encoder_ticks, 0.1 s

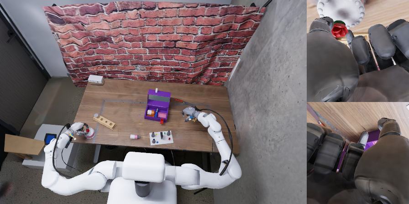R joints -51 -67 -6 -111 -19 14 42, 522 -265 177, 1 0 -100, -98 -22 -1, 26, tips -60 -146 233, -56 -179 233, -28 -144 134, -8 -148 132, 10 -153 129. L joints 100 63 -29 -75 14 -39 -7, 387 535 75, 8 -24 -97, 96 29 0, 27, tips -67 148 218, -67 184 219, -32 146 135, -10 144 129, 6 152 117. Camera -191 -40 1440, 56 3 -83, 8 -100 2
1465,1281,1977,789,1827,2211,2524,26,-60,-146,233,-56,-179,233,-28,-144,134,-8,-148,132,10,-153,129,3190,2766,1714,1198,2211,1603,1972,27,-67,148,218,-67,184,219,-32,146,135,-10,144,129,6,152,117

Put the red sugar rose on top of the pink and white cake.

1464,1281,1978,789,1827,2211,2524,29,-60,-147,233,-56,-178,233,-28,-144,134,-8,-148,132,10,-153,129,3178,2769,1727,1213,2215,1594,1979,26,-67,148,218,-67,185,219,-32,146,134,-10,144,129,6,152,117
